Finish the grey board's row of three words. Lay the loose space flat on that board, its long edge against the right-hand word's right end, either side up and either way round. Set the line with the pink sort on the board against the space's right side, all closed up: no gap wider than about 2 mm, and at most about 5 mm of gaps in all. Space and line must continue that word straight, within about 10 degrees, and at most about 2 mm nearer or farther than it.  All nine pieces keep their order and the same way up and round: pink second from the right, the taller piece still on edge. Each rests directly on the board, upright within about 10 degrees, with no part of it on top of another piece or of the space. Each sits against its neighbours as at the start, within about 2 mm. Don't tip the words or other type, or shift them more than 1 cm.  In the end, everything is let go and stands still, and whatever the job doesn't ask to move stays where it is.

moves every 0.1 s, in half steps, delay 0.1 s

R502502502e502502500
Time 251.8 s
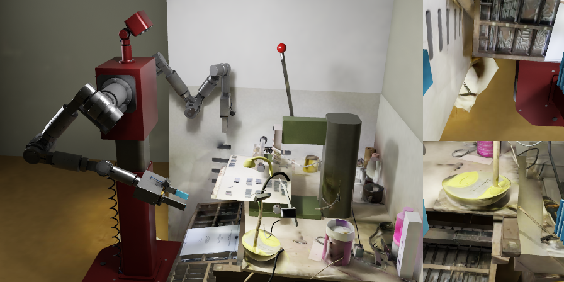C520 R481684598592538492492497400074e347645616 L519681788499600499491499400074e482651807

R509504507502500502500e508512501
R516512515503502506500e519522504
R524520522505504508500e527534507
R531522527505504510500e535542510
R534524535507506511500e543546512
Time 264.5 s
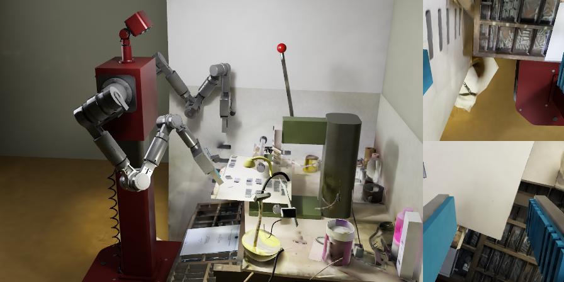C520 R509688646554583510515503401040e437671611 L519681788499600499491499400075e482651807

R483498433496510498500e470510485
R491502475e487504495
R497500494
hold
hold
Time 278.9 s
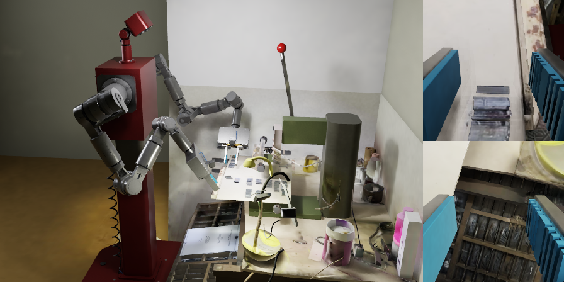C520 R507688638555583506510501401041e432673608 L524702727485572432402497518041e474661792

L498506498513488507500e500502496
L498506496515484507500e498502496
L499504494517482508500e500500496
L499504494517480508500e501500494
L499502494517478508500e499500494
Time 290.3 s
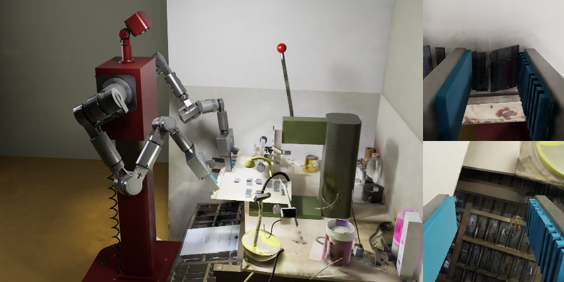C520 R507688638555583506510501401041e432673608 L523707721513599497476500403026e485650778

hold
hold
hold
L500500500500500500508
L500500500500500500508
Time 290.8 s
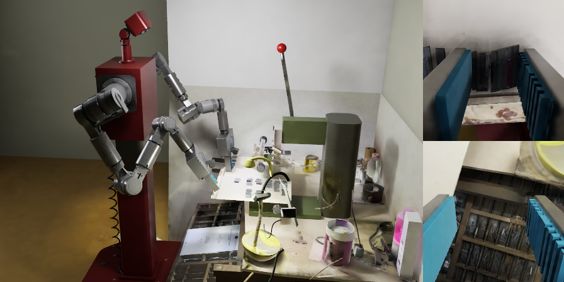C520 R507688638555583506510501401041e432673608 L523707721513599497476500403031e484651777

hold
hold
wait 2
L500488500
L500476500
L500480498
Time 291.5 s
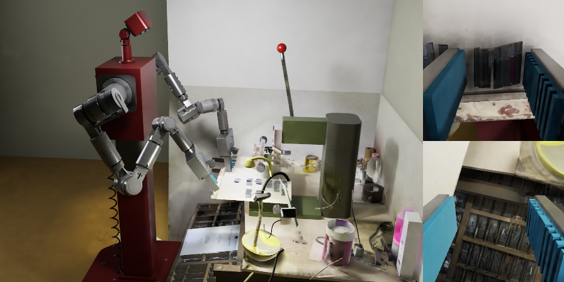C520 R507688638555583506510501401041e432673608 L522705722513599497476500403033e484651777

L500492498
Le493506495
Le493506495
hold
hold
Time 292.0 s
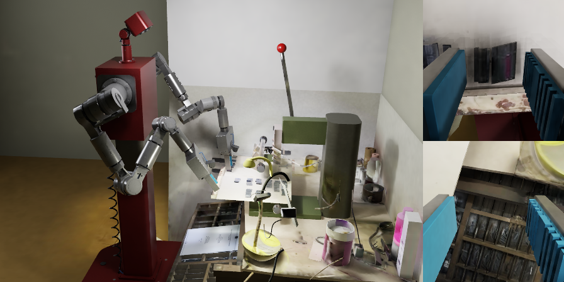C520 R507688638555583506510501401041e432673608 L523704721513599497476500403034e484650776

hold
L500496500500500500467
L500492500500500500467
L500494500500500500490
hold
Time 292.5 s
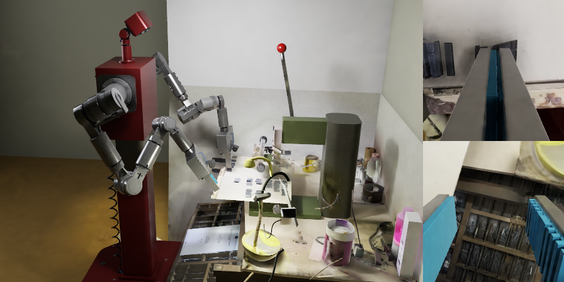C520 R507688638555583506510501401041e432673608 L522703721513599497476500403000e484650775

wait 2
L499504492500500502500e501496490
L497514474503502508500e503486472
L492520461503502512500e504478455
L492514465501500510500e500482464
L496504482e500492484
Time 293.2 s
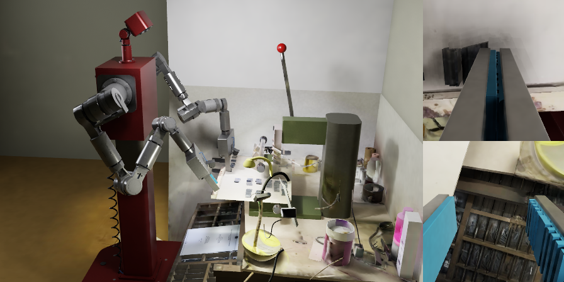C520 R507688638555583506510501401041e432673608 L521706715506600499475500403000e485648770

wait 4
L500502500
L500504502
L500506502
L502506500
hold
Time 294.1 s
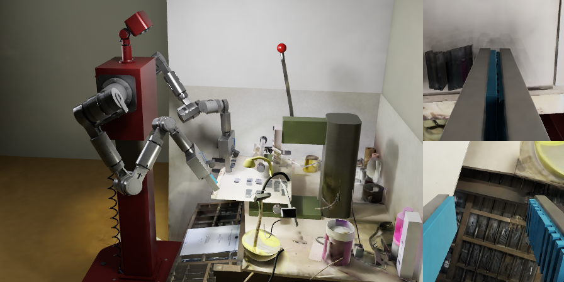C520 R507688638555583506510501401041e432673608 L521707715506600498476500403000e485647769

hold
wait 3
L501500506
L501502510
L503502510
L501500508
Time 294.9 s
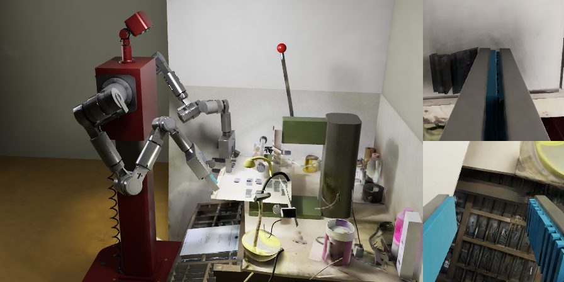C520 R507688638555583506510501401041e432673608 L522707716506600498475500403000e485647770

L501500508
L501500508
L501500506
L500500504
L501502506
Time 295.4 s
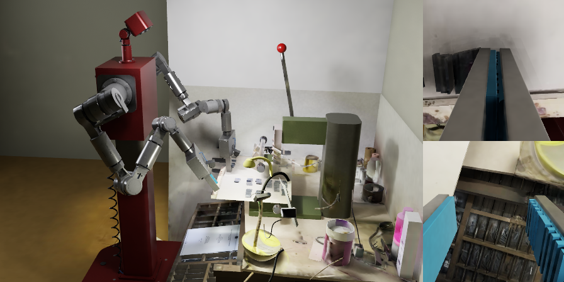C520 R507688638555583506510501401041e432673608 L522707718506600498476500403000e485648771

L501502506
L500500504
L502500504
L503500506
L501500506
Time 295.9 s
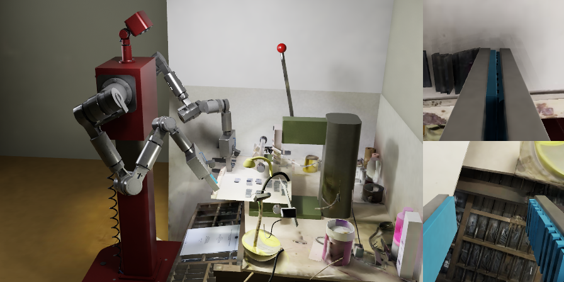C520 R507688638555583506510501401041e432673608 L523707719506600498476500403000e485648772

L500500504
L500500504
L501500506
L500500504
hold
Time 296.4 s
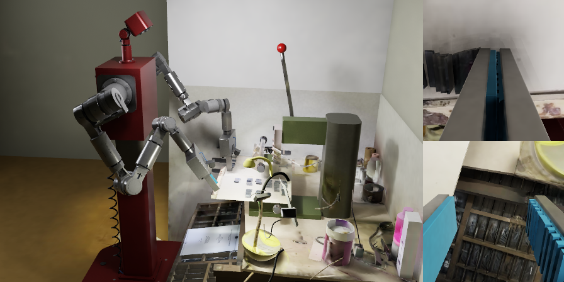C520 R507688638555583506510501401041e432673608 L523707720506600498476500403000e485648773

hold
hold
hold
L500500502
L500500502
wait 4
L500500496
L499500492
L497492490
L497484492
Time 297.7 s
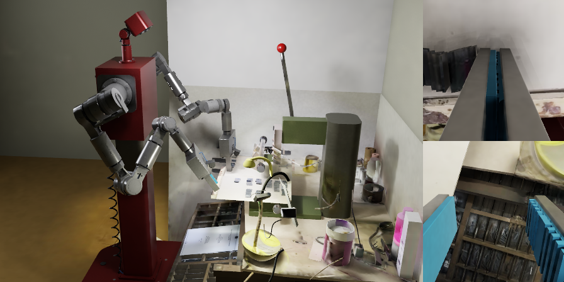C520 R507688638555583506510501401041e432673608 L522707719506600498475500403000e485648772

L498478496
L496474498
L494472501
L496482500
L500494500
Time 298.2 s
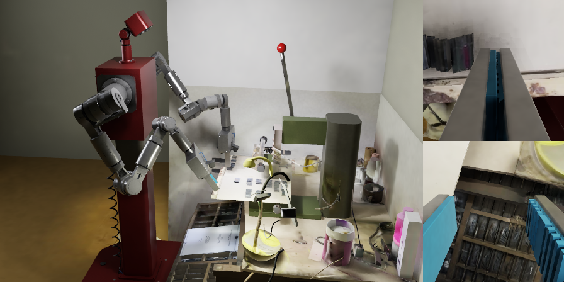C520 R507688638555583506510501401041e432673608 L521701719506600499475500403000e486647771

hold
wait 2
L498488504500500500540
L499478506500500500540
L499474508500500500540
L499472508500500500534
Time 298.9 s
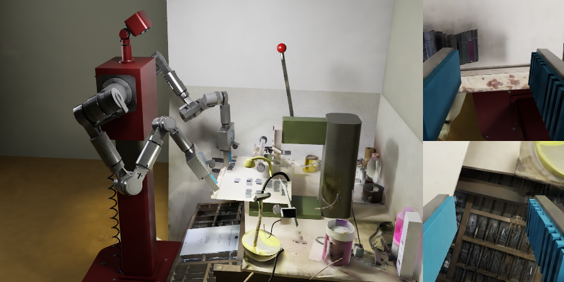C520 R507688638555583506510501401041e432673608 L521698720506600499475500403047e487646771

L499472508500500500521
L500482504500500498505
L500494502
Le507494505
Le507494505
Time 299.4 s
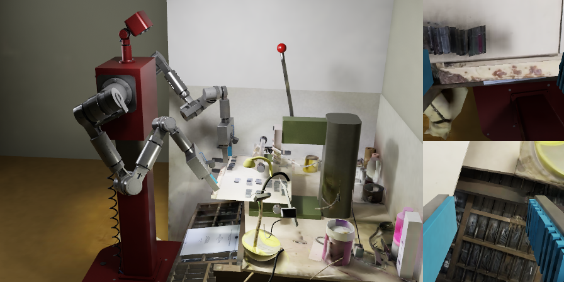C520 R507688638555583506510501401041e432673608 L520694721506600499475500403074e488645772

hold
hold
hold
hold
hold
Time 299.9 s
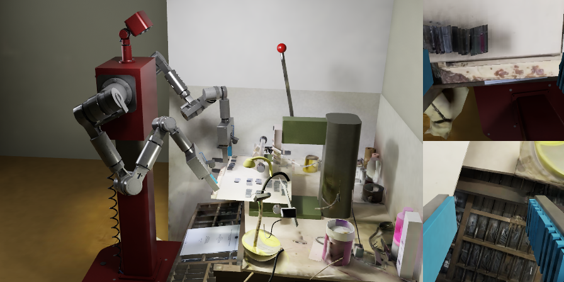C520 R507688638555583506510501401041e432673608 L520693721506600499475500403074e488644773

hold
hold
hold
hold
hold
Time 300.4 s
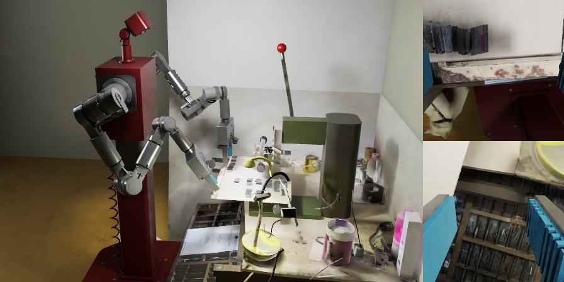C520 R507688638555583506510501401041e432673608 L520693721506600499475500403074e488644773

hold
hold
hold
hold
hold
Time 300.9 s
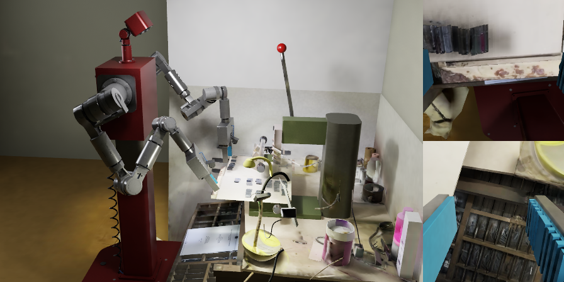C520 R507688638555583506510501401041e432673608 L520693721506600499475500403074e488644773

done
